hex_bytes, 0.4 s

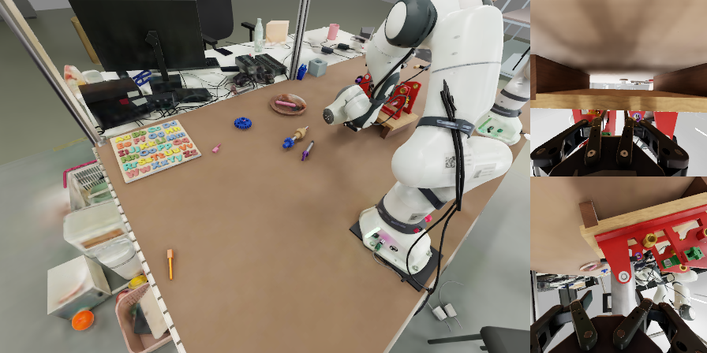R 629 462 1204, -74 33 -59, 52 -28 -81, 86. L 597 565 992, 83 12 55, -56 3 83, 38. Camera 669, 5 76 65, 100 -7 0

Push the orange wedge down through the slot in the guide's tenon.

8087CA77A7B487D6629087BD7A95B777D8B977791F
